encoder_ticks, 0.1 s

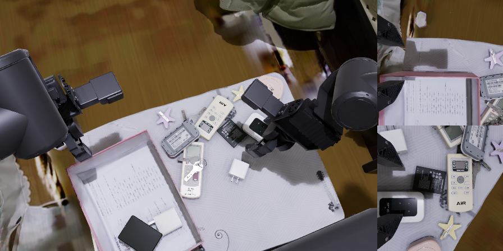R joints -69 -58 106 -113 -96 37 -32, 345 -184 49, 23 17 -96, 60 -80 0, 77. L joints -90 46 -107 -111 40 70 -37, 417 220 153, -1 0 -100, -98 -19 1, 58. Camera 159 55 905, 29 -9 -95, -29 -96 0
1265,1387,3257,759,961,2467,1683,77,1020,2568,832,787,2508,2842,1629,58

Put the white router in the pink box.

1268,1382,3262,774,978,2464,1705,77,1020,2568,832,787,2508,2842,1629,59
